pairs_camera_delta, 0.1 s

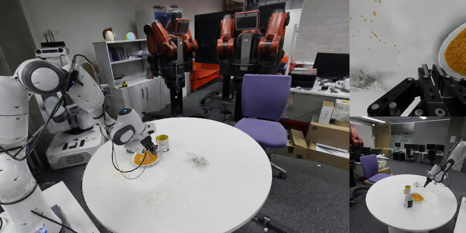R -121 216 1070, 34 71 61, -80 -12 59, 12. Camera 748, -7 -91 -41

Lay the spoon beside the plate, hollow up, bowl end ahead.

position x=-5 y=+47 z=+8 rotation rx=+8.2 ry=+5.1 rz=-0.9 grip=-12
